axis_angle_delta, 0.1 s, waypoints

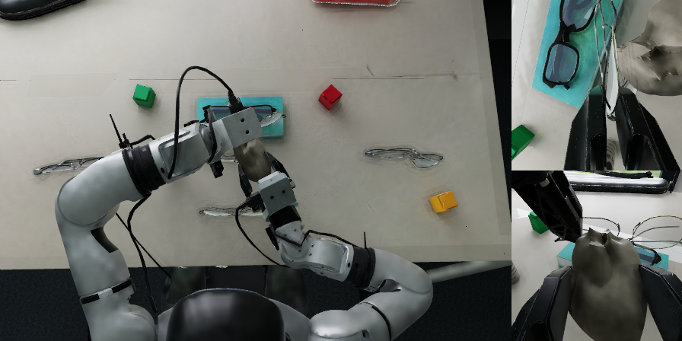R 281 -24 115, 86 46 -23, 47 -88 1, 49. L 327 31 108, 33 -22 -92, -89 -41 -22, 7. Camera 128 -21 861, 18 -1 -98, 3 -100 1

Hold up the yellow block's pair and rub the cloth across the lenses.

right position: 1.3 -2.0 0.3; rotation: 0.10 -0.01 -0.99 1.4; gripper: 3.6
left position: -0.1 0.0 0.0; rotation: -0.06 0.57 -0.82 1.1; gripper: 0.0
